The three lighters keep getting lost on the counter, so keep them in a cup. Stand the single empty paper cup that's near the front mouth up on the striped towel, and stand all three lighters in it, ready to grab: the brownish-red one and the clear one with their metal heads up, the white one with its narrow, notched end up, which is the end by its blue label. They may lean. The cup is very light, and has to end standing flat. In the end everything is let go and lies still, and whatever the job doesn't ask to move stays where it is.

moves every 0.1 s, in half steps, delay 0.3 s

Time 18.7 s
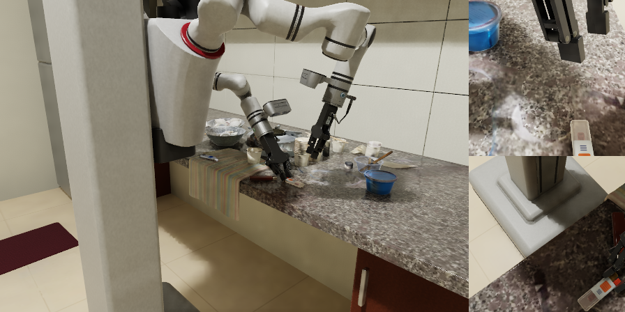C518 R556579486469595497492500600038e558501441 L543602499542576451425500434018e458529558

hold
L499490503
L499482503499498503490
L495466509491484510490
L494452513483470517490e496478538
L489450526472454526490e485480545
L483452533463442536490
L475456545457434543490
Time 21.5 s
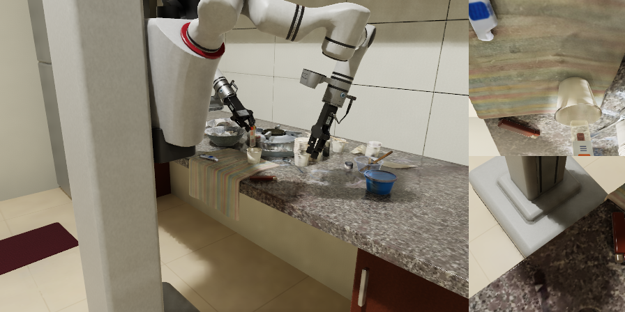C518 R556579486469595497492500600038e558501441 L517575544550564442576500565018e425528578

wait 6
R493502509 L500508500
R485504521501502502500 L500518500
R467516546500502506500 L500540504497500499490
R454526563500504511500 L497556503495500498490
R446534571500504511500 L494552502494498500490
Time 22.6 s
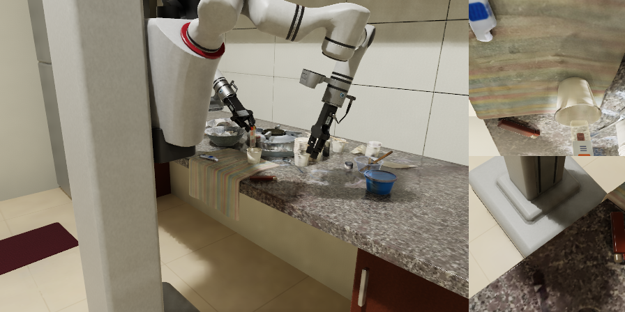C518 R556580487469595498493500600038e558502442 L517576544551563441576499565018e425529577

R449538566500504511500 L496542501
R461530548499500509500 L497524503
R475520529500500504500 L496512501
R488510513 L498504501499500498516
R495504504 L498504501498500501516
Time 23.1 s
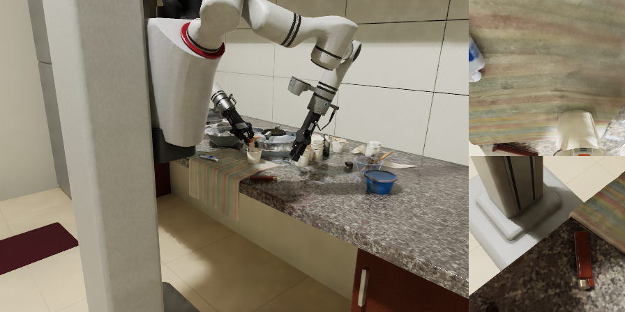C518 R545587501461592499497500600038e555507454 L517587545552561440576500565018e425532574

L500502500498498501511
hold
hold
hold
hold
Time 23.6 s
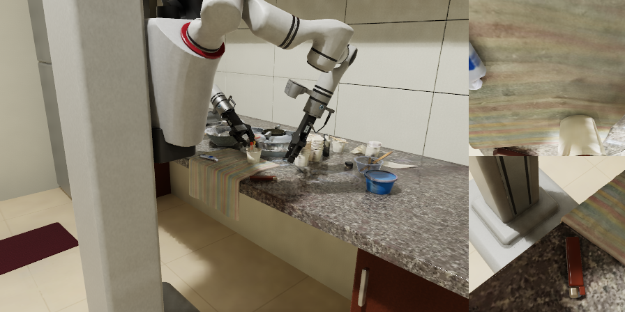C518 R543589504460592499498500600038e554508457 L516588545552561440576500565032e425532573

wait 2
R488510498500500504500 L495494504
R476520499499500507500 L491490510
R452538500500500511500 L476482531
R435554500500500515500 L464476545
R445554496499500513500 L447474566
R458544497499500509500 L434474578
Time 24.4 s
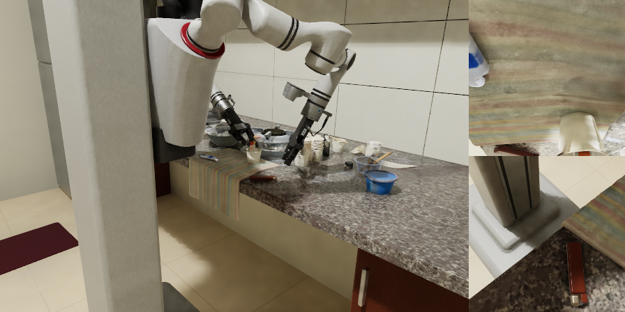C518 R540592504457590499498500600038e553510458 L515586547552560439576500565032e424532574

R478528498500500504493 L423478593
R489516500501500502493 L419478595
R497508499502500499486 L427478587
R499504498500500500486 L436478577
R499500498500500500486 L459484553
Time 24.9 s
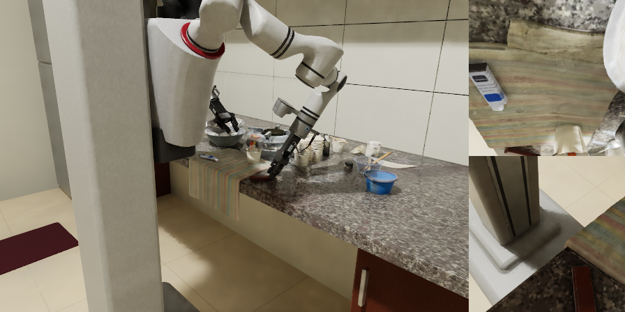C518 R530602504450587498498500600034e549517459 L499580565552560439576500565032e417525581

R498498501500500500487 L475488534
R500500500500500500489 L491492514
R501500497500500500489 L497496508
R500500500500500500493
R500500500500500500493
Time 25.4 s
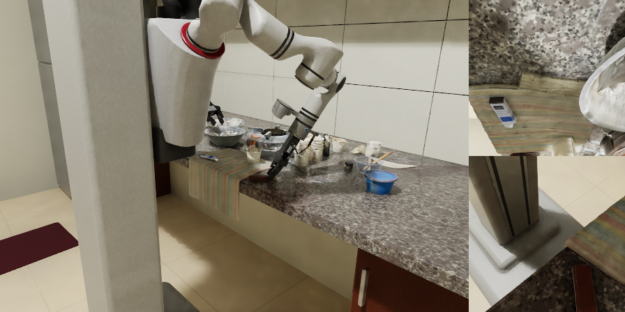C518 R529603504450587499498500600018e549518458 L487577579552560440576500565032e415518586

R502500499500500500493
hold
hold
hold
hold
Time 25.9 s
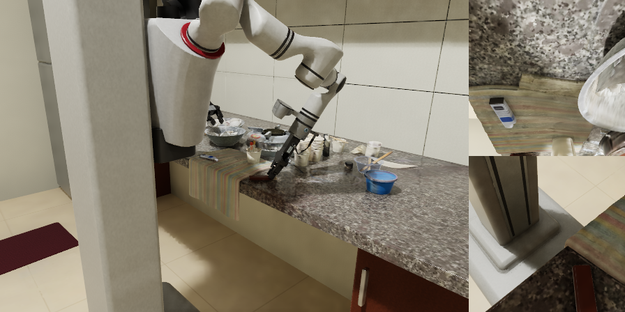C518 R529603504450587499498500600018e549518458 L487577579552560440576500565032e415517586

R500490500503498501490
R500480500
R500458504518484501490
R497444510533470502490
R499438518552452501490
R500436526569438500490
R499442535574438496490
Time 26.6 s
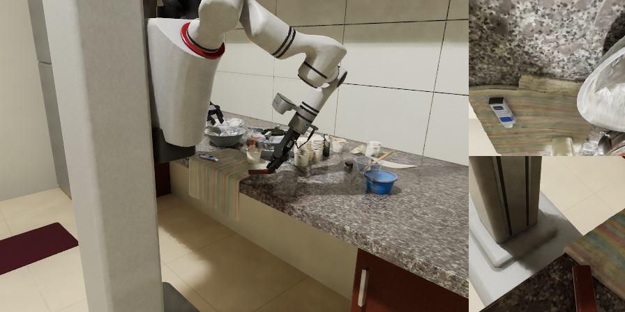C518 R529597505449586503488490599018e550517455 L487576579552560440576500565032e415517586

R497450542576440491490
R493456548576440485490
R492460551576444480490
R487466555577446476490
R485472555578448473490
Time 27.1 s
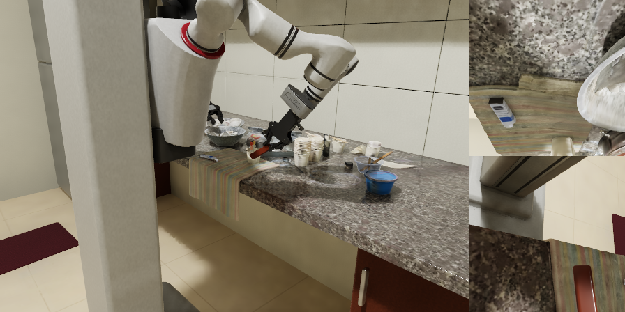C518 R527582515445579527437439549018e551517445 L487576579552560440576500565032e415517586

R481478559580448468490
R479484560580452464490
R476490559571460463490
R475496555564468466490
R478498541542478477490
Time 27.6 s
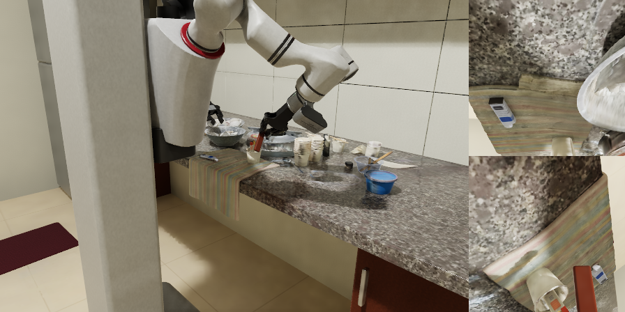C518 R524573531444563554418464456018e545525441 L487576579552560440576500565032e415517586

R485502527523490489490
R493500514510496494490
R497502503
hold
hold
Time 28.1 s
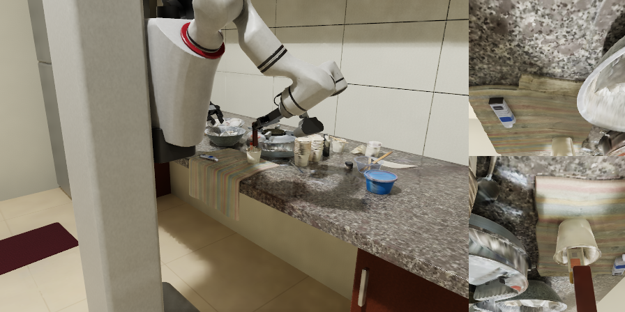C518 R520573541445553564424500435018e539531442 L487576579552560440576500565032e415517586

hold
R500510500
R500518500
R498536501
R497550503
R493548505495500498490
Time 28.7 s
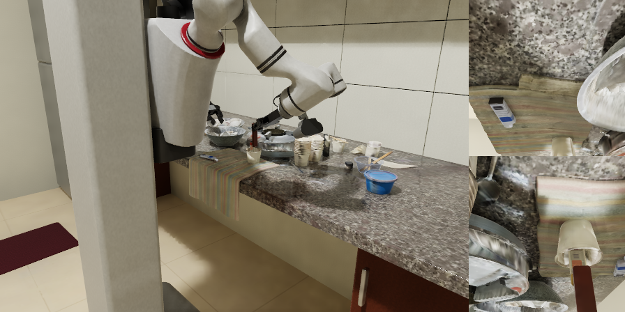C518 R520574541445553564424500435018e539532442 L487576579552560440576500565032e415517586

R492538507491500495490
R492524512493500492490
R492514512490500491490
R493504509493498492490
R497502508498498494490
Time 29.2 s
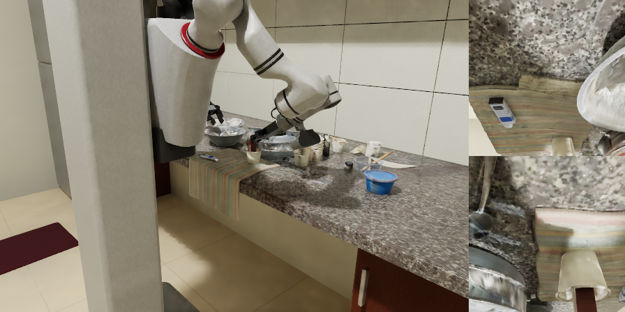C518 R519585542447557562424499435018e537534445 L487576579552560440576500565032e415517586

R499504503499500496516
R498500501499500498516
R498500501500500500512
hold
hold
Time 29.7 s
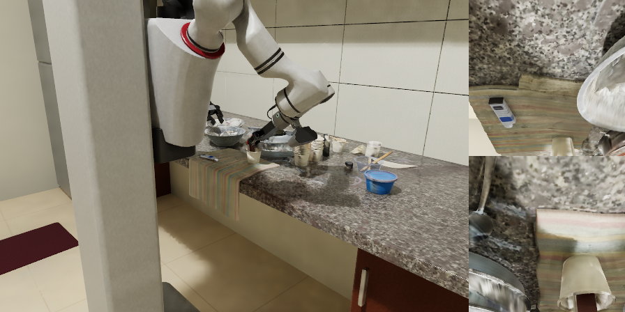C518 R518587543449563559424500435026e537533446 L487576579552560440576500565032e415517586

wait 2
R506494493
R510488487
R514478477487512512500
R515472468476524520500
R504476468461542531500
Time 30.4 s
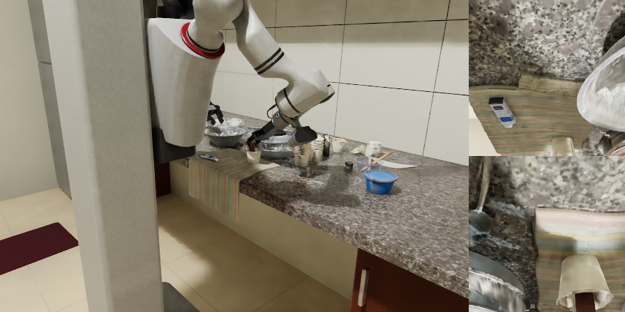C518 R518586543449563559424500435033e537533446 L487576579552560440576500565032e415517586

R493484471446558543500
R478492477442562545505
R473498481442564545505
R464502486444564542500
R459506488444566542500
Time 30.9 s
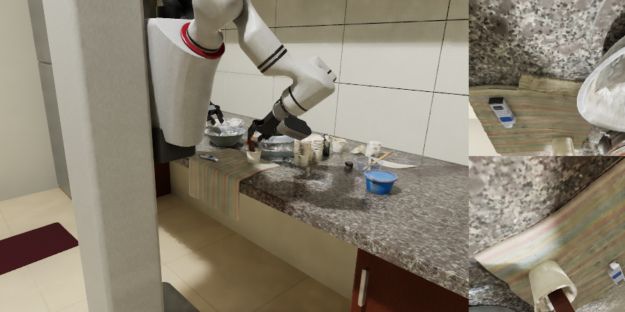C518 R517581536451568555413457476034e539531441 L487576579552560440576500565032e415517586

R453506495444570542500
R453510495443574540500
R451514500444576537500
R451516502445576535500
R455516505447576534500
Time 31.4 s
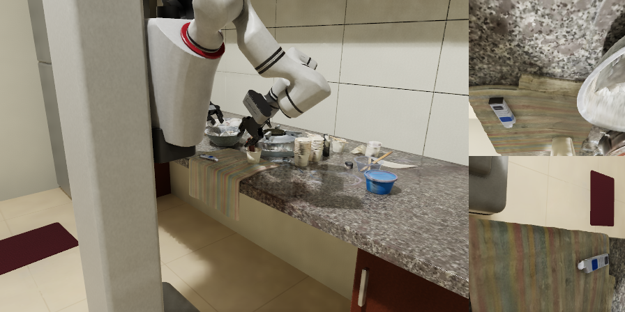C518 R506583533456577545461438567038e536534445 L487576579552560440576500565032e415517586

R458518508450576531500
R464520508453572527500
R469520508457568526500e489498537
R481514507468550517500e508490525
R494508507481530507500
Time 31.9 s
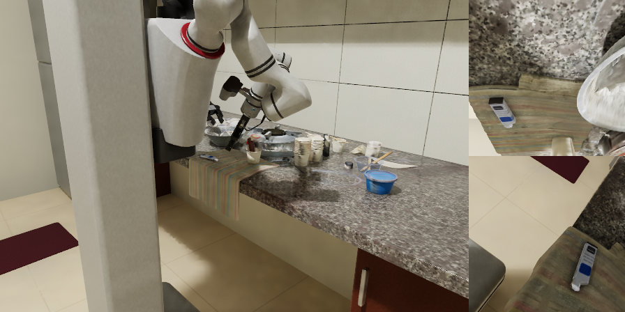C518 R497587534460584537534476591038e529538454 L487576579552560440576500565032e415517586

R501504502493514503500
Re507496501
Re509494501
hold
hold
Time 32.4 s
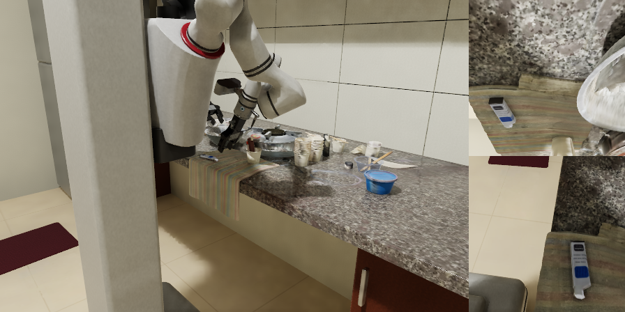C518 R493590535462587532564500577038e528537460 L487576579552560440576500565032e415517586

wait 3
R491508510501500504500
R482516520505500507500
R463530536510500515500
R451542550514500520500e494506490
R457540539511502517500e506498493
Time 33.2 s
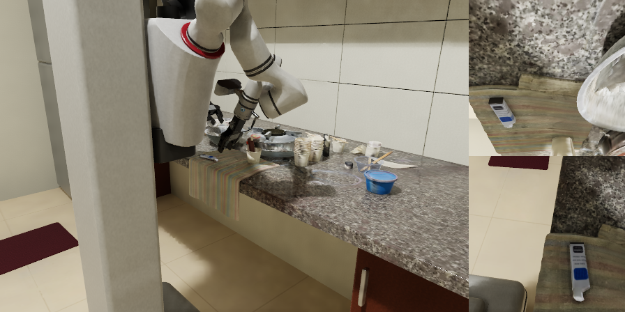C518 R493591537460586533564500577038e528537459 L487576579552560440576500565032e415517586

R477532529508502510500
R489522515503502503493
R488512507501500502493
R494506502501500502486e518490501
R497504499500500500486e520488501
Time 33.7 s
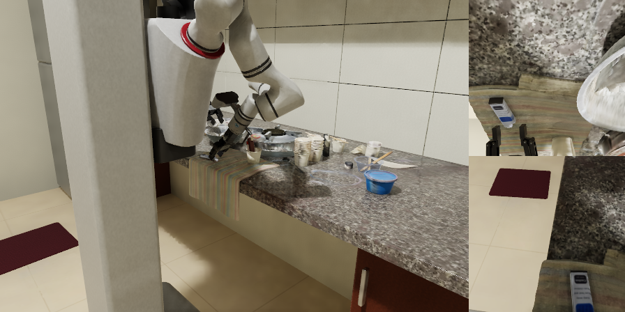C518 R484600545451577541564500577037e526538459 L487576579552560440576500565032e415517586

R504500500499500498486
R501500502500500500487
R500502500500500500488
R502502499500500500493
R500500500500500500493
